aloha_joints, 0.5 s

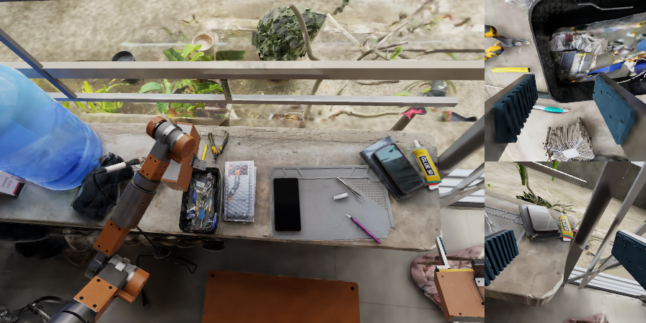R joints 70 -69 -83 -118 14 29 -8, 392 -401 143, 94 -1 -35, 10 -96 27, 88. L joints -125 -91 120 -79 -16 109 65, 556 278 84, 1 1 -100, -99 11 -1, 51. Camera 304 33 870, 34 12 -93, 8 -99 -10
[-2.177, -1.584, 2.086, -1.385, -0.279, 1.909, 1.142, 0.58, 1.215, -1.206, -1.448, -2.064, 0.239, 0.505, -0.140, 1.00]

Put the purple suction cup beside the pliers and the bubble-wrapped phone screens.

[-1.995, -1.511, 2.169, -1.789, -0.320, 2.096, 0.994, 0.57, 1.211, -1.203, -1.448, -2.058, 0.239, 0.496, -0.139, 1.00]
